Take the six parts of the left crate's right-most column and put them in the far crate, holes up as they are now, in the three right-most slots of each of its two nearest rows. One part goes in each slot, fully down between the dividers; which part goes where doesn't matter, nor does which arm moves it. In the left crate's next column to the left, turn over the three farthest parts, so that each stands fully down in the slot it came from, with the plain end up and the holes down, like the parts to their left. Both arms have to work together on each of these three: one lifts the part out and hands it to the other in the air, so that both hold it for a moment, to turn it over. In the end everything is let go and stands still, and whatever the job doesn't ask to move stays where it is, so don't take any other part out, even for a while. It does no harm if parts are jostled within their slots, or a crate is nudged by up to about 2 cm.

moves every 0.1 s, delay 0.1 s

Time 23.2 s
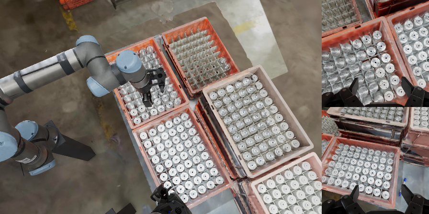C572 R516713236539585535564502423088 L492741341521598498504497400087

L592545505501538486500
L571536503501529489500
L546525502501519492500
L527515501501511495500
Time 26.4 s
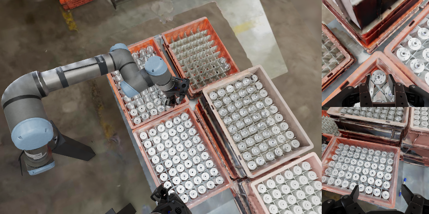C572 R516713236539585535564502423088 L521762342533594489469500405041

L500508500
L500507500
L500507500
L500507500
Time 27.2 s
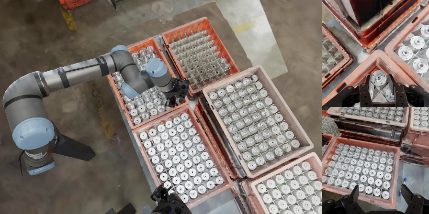C572 R516713236539585535564502423088 L521765342533594489469500405041

L500505500
L500505500
L500505500
L500505500
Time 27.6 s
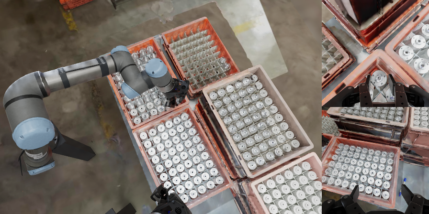C572 R516713236539585535564502423088 L521766342533594489469500405041

L500505500
L500505500
L499505500
L499504500
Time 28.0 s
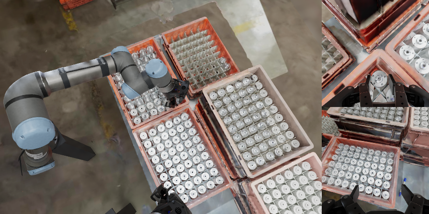C572 R516713236539585535564502423088 L521767342533594489469500405041

L499503500
L499503500
L500502500
hold
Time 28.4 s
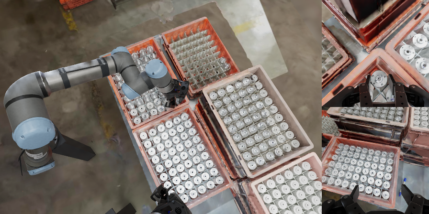C572 R516713236539585535564502423088 L521768342533594489469500405041

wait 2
L500501500500500500460
L500501500500500500460
L500500500500500500460
hold
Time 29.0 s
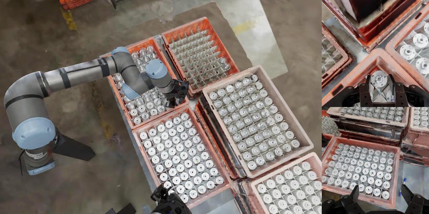C572 R516713236539585535564502423088 L521768342533594489469500405038

L499497500500500500466
L499493500500500500466
L499481500500500500466
L499468500
L500452500
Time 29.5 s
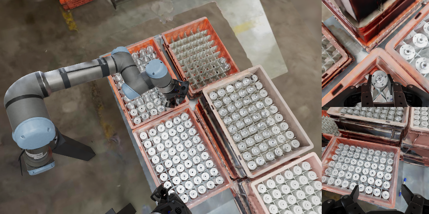C572 R516713236539585535564502423088 L520767342532594489469500405035

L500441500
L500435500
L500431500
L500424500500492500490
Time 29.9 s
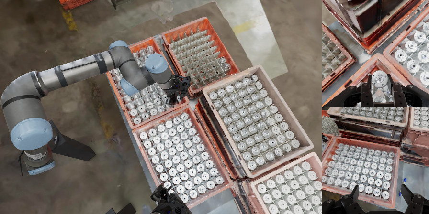C572 R516713236539585535564502423088 L521755342532594489469500405035

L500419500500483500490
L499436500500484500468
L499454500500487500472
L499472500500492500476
